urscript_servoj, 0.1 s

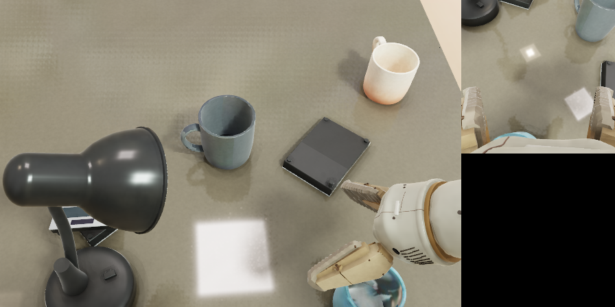R joints -34 5 43 83 29 67 -56, 418 -124 124, 37 59 -72, 86 -51 2, 128. Camera 159 32 671, 59 -6 -81, -10 -100 0
servoj([-0.5990, 0.0917, 0.7423, 1.4433, 0.5132, 1.1647, -0.9793])
rq_move(56)

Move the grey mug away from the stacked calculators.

servoj([-0.5610, 0.1311, 0.7435, 1.4127, 0.5026, 1.1432, -0.9672])
rq_move(39)
